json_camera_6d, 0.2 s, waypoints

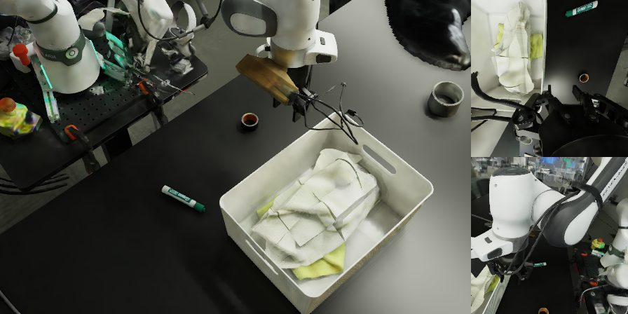R 117 -107 1137, 3 59 80, -69 -57 44, 56. Camera 1101, 0 -55 -84
{"arm": {"position": [0.117, -0.107, 1.137], "rotation": [-0.720, 0.569, -0.397, -0.693, -0.569, 0.442], "gripper": 0.056}}

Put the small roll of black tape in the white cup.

{"arm": {"position": [0.072, -0.144, 1.198], "rotation": [-0.706, 0.592, -0.389, -0.708, -0.574, 0.411], "gripper": 0.037}}
